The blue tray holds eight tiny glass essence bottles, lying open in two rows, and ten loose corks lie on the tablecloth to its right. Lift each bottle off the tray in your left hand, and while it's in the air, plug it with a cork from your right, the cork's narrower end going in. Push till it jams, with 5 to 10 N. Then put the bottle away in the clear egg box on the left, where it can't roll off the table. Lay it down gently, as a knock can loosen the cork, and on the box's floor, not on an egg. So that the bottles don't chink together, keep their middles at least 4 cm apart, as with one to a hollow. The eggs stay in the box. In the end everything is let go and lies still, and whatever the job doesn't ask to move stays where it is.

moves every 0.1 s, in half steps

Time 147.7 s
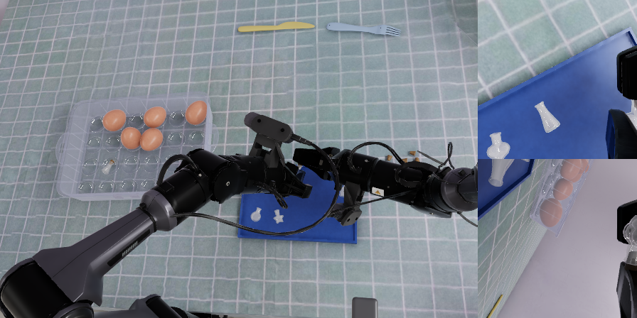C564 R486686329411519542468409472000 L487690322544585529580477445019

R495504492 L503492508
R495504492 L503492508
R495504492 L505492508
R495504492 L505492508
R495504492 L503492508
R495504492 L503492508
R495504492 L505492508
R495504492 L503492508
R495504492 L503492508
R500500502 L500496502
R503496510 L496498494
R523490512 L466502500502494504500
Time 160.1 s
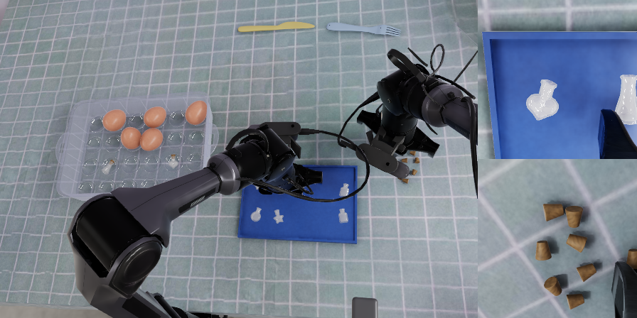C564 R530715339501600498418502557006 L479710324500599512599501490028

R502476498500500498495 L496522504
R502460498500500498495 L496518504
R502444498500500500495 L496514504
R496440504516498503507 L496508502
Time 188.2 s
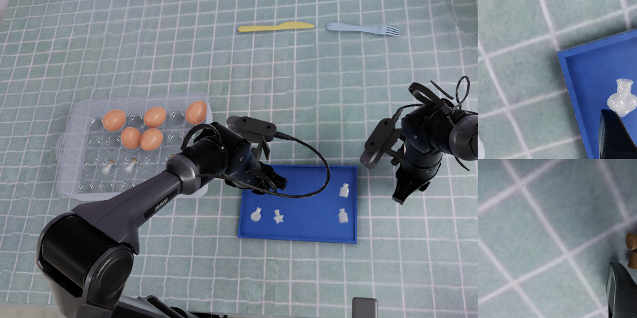C564 R537715323501600497559502581012 L466707326504599511593500462028

R500500500500500500495 L498510506500502498500
R500500500500500500495 L498518504
R500500500500500500495 L498524504
R500488500500500500495 L498524502
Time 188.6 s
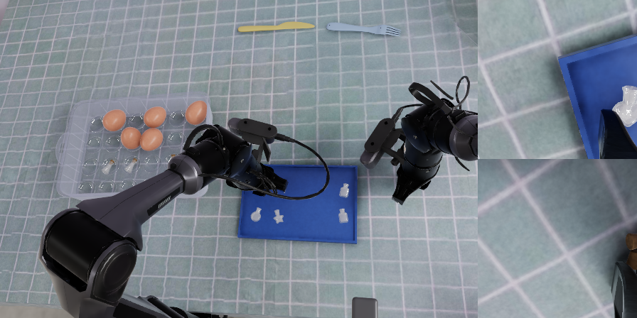C564 R537715323501600497559502581007 L466710326505599511592500462028

R500476500500500500495 L498522502
R500458500500500500495 L498514502
R498444502500500500495 L498510502
R494448506510490503507 L496506502
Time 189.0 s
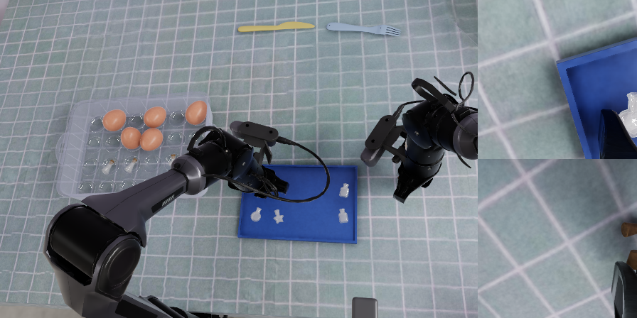C564 R538710323501600497559502581007 L466713326505599511592500462028

R495460510518480505500 L496504502
R493470513526468504500 L496502502
R493476513530462504500
R491476517534458504500 L496500502500500500495
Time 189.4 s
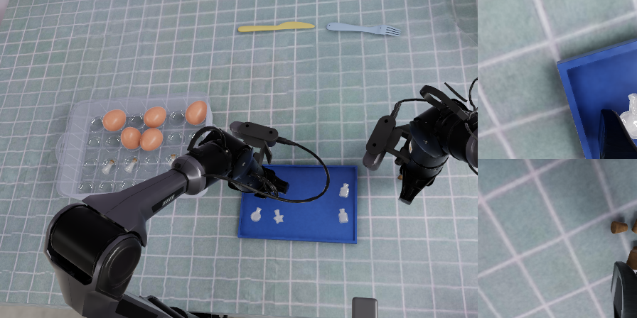C564 R537706324497600509548494588007 L466713326505599511592500462027

R491474517534456504500 L496500502500500500495
R491474519536456501500 L498500500500500500494
R491472519536456501500 L500500500500500500494
R489472519536456501500 L500490500500500500494
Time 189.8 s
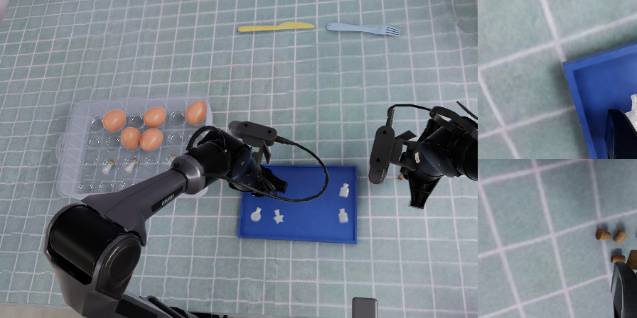C564 R536704325492597525528478594007 L465713327505599511592500462019

R487472517536456499500 L502480500500500500494
R489474515530464500500 L502474500498500500495
R491478513524472500500 L502470500500500500495
R491480513520478501500 L502466502500500500507
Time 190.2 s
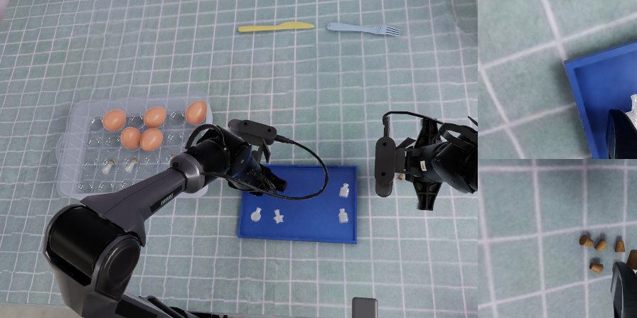C564 R535701327486592536512466593007 L465712327504599511592501462019

R493482511518480499500 L504466502
R493482511518480499500 L504466502
R495484508514484499500 L506470502
R494486506510488499500 L506476500
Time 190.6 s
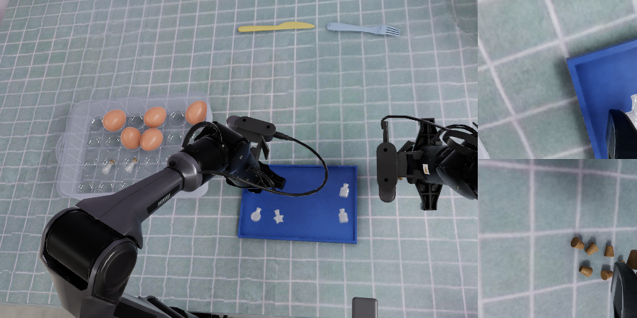C564 R534701328483590540505460592007 L465709327503599511592501461019

R496486506508492499500 L506480500
R496488504506496500500 L506482500
R496488504506496500500 L506482500
R496490504506496500500 L506482500
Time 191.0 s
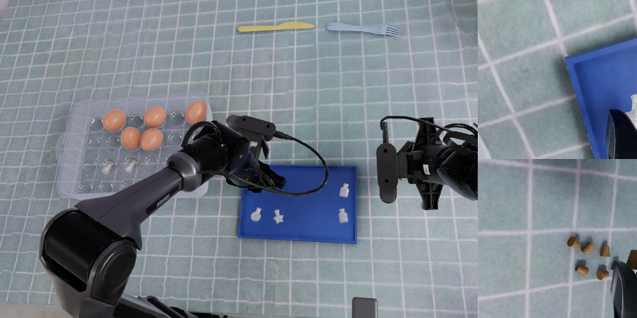C564 R534700328483589541502459591007 L465708327504599511592501461019

R496492504 L506486500
R498494502 L504492500
hold
hold
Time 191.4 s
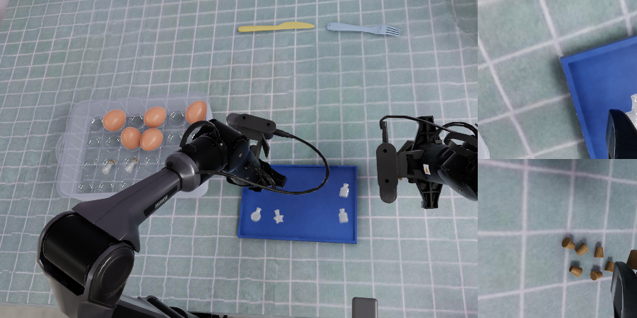C564 R534699328482589542502457590007 L466707327504599511592500462019

hold
hold
R498494502506494500500 L504498498504500498500
R494488506512486501500 L508494493506502494500
R493476511522476500500 L513490487509502491500
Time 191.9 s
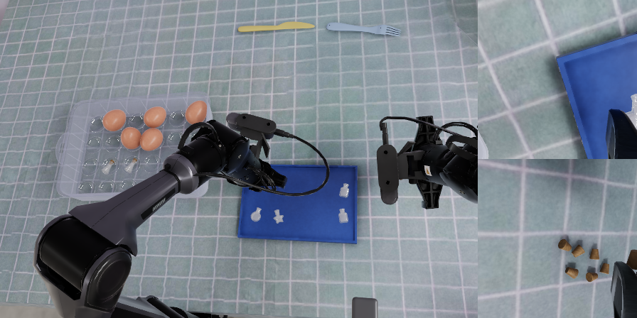C564 R533698329480587545498454589007 L466705326506599513592500461019

R491470513530468498500 L517492483511504489500
R489466515534464496500 L521492481511504487500
R491464519536464496500 L521490483511504487500
R493462521538464493500 L521490483511504487500
